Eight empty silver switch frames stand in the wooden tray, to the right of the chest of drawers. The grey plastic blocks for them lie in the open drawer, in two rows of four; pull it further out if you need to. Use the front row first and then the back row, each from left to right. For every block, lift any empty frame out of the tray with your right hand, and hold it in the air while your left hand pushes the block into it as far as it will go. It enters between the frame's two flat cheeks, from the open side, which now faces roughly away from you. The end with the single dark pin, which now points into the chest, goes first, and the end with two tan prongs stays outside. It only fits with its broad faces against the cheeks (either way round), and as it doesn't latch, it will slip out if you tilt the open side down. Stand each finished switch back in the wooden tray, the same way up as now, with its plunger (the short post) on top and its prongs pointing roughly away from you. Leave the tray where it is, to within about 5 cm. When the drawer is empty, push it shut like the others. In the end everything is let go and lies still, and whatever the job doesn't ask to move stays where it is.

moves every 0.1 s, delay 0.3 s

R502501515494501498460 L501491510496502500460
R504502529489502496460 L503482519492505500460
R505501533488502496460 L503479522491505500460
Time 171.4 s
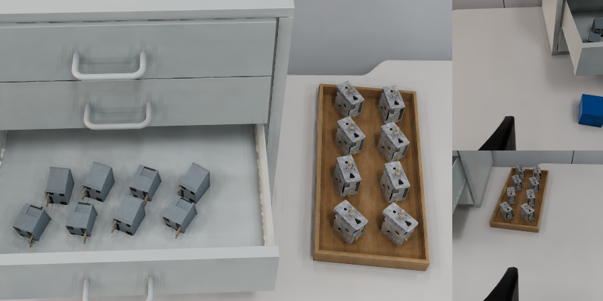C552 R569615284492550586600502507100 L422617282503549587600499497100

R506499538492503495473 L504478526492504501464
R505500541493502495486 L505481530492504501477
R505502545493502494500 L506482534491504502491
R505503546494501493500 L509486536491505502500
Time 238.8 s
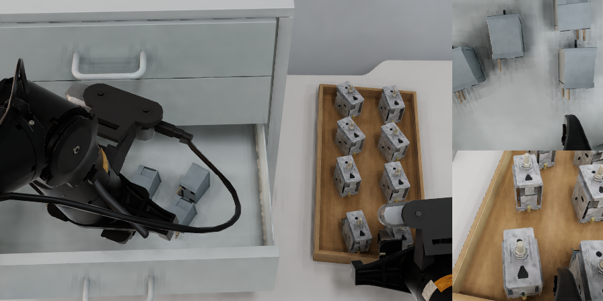C552 R551679358493559580600500508041 L472649345511597523591500458032

R499474491
R495471497499499500500
R491476504498498499500
R484486518496496499500
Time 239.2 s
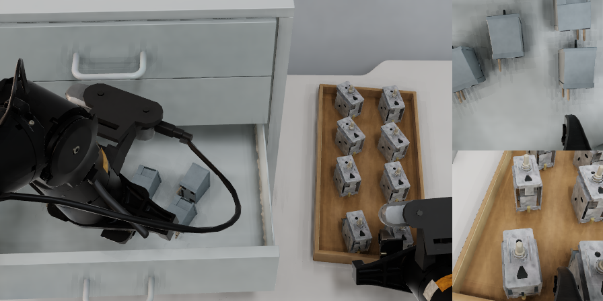C552 R552678358493559580600500508041 L472649345511597523591500458032

R480491527497496499500
R480494529497496499500
R482497523497496499500
R486501517497496499500
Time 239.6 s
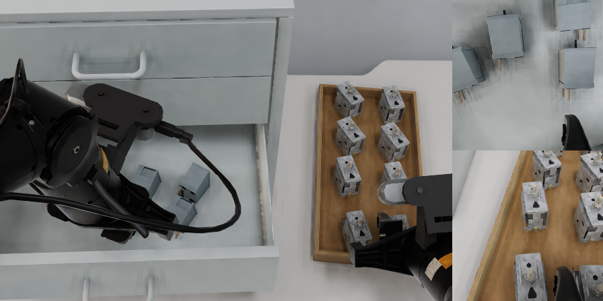C552 R550671359492561579600500510041 L472649345511597523591500458032

R488501513497497499500
R489501511498497500500
R490500509498497500500
R491500508
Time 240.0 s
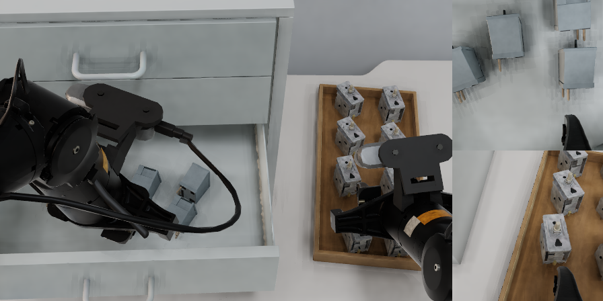C552 R544669369489562578599500514041 L472649345511597523591500458032

R491500507
R491500507499497499500
R492500507499497499500
R493500505
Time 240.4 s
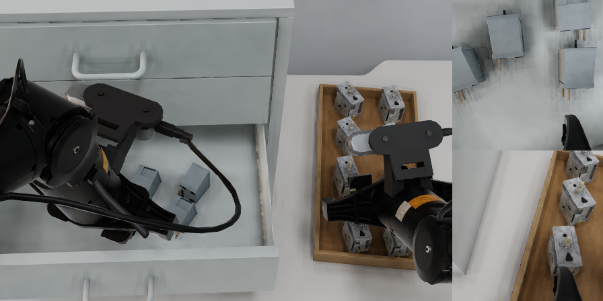C552 R542669372488563577599500516041 L472649345511597523591500458033

R495500503
R496500501
R497501501
R497501500
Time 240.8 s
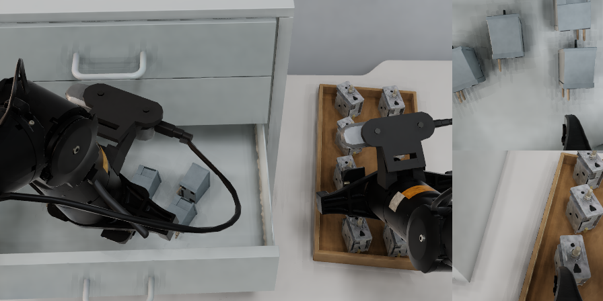C552 R541669374487564576599500517041 L472649345511597523591500458033

R497500500
R497500501
R497500500
R497500500
R497500500
R497500500
R497500501
R497500501
R497500500
R498500500
hold
